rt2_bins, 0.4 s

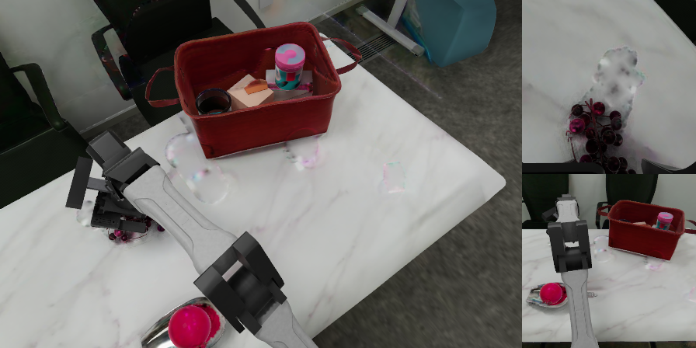R 555 -59 58, 44 26 -86, 57 -82 4, 74. Camera 170 19 771, 27 -39 -88, -82 -57 0

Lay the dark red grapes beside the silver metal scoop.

0 127 128 117 129 133 128 0
